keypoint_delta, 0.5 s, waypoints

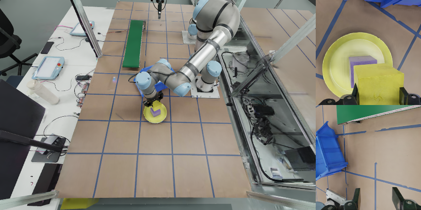R 41 627 1289, -1 76 -65, 0 65 76, 50. L 17 760 431, 22 97 12, 85 -25 47, 55. Camera 917, 4 88 48, 100 -4 0

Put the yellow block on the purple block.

R500500500500497497500503504 L500506499468510482534490519
